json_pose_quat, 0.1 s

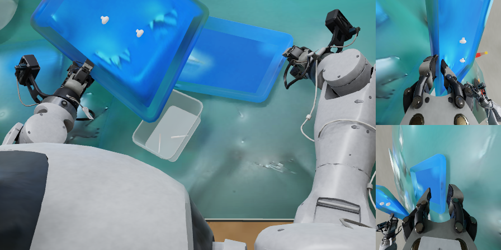R 558 -269 64, 68 39 -62, -29 -64 -72, 40. L 486 203 172, 94 -6 -34, 22 -67 71, 5. Camera -3 -192 858, 43 19 -88, 7 -98 -17
{"right": {"position": [0.558, -0.269, 0.064], "rotation": [0.323, -0.856, 0.278, -0.293], "gripper": 0.040}, "left": {"position": [0.486, 0.203, 0.172], "rotation": [0.256, 0.754, 0.319, 0.513], "gripper": 0.005}}

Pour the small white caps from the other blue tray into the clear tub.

{"right": {"rotation": [0.323, -0.856, 0.278, -0.292]}, "left": {"position": [0.483, 0.201, 0.174], "rotation": [0.258, 0.752, 0.313, 0.520], "gripper": 0.000}}
